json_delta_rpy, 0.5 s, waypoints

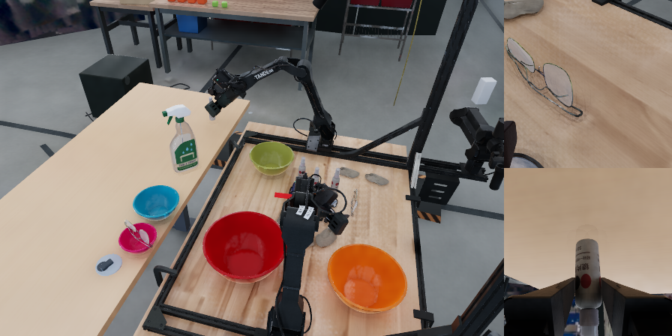R 535 -467 129, 68 -16 -71, 23 97 -1, 28. L -85 4 112, -65 -64 -41, -70 71 -1, 79. Camera -33 887 981, 21 -74 -64, -96 -27 0

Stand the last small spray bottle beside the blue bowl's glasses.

{"right": {"position": {"x": -28.9, "y": 93.7, "z": 18.1}, "rotation": {"roll": -0.1, "pitch": -0.1, "yaw": 10.6}, "grip": 0.28}, "left": {"grip": 1.00}}
